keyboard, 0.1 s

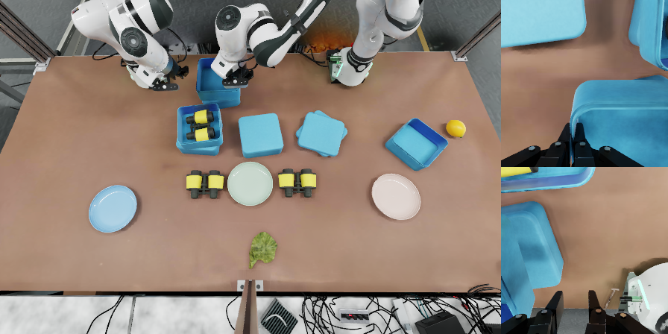R -320 730 674, -4 88 47, -100 -1 -7, 30. L -58 754 650, 1 98 20, -100 1 -2, 6. Camera 936, -1 94 33, 100 1 0

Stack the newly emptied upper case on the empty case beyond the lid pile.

L> d7 r3 s11 e1 x5
